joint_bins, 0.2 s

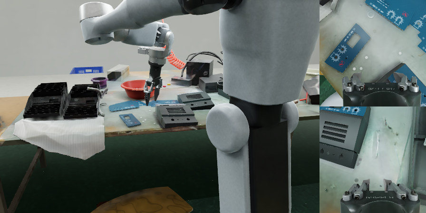R joints 60 40 -141 112 140 -13 15, 412 -314 75, 26 14 -96, -3 -99 -15, 31. L joints -4 -58 59 -89 -156 -4 -82, 503 94 77, 14 8 -99, 53 -85 1, 73. Camera -522 625 449, 82 -46 -32, -49 -87 0

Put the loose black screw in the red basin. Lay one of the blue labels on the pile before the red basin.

123 138 137 139 135 137 141 66 127 138 132 121 133 146 134 184
